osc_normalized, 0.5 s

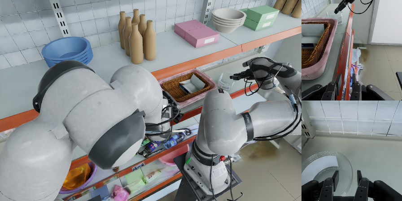R 386 -882 71, 76 9 -64, 11 -99 -1, 40. L 242 -331 109, 5 -82 -57, -100 -6 0, 25. Camera -223 75 839, 62 -31 -72, -44 -90 0

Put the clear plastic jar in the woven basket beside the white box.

[0.000, -0.003, 0.001, 0.003, 0.002, 0.001, 0.11, 0.000, 0.000, 0.000, 0.000, 0.000, 0.000, 0.46]
